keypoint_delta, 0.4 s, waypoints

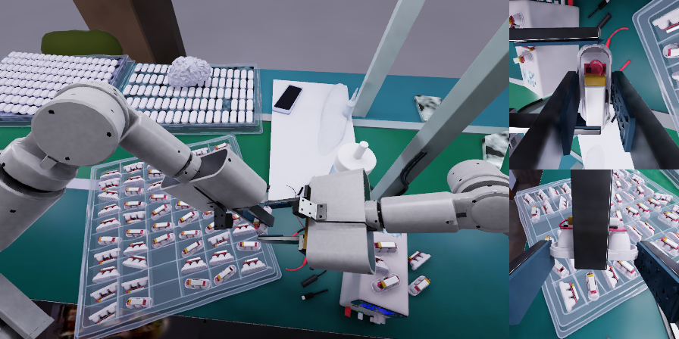R 24 432 169, -81 55 17, 20 -1 98, 61. L 11 429 171, 61 78 -13, -76 62 20, 22. Camera 635, -1 83 56, 100 1 0

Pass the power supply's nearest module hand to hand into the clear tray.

R500499500496501483503500517 L500500500512490497488510503
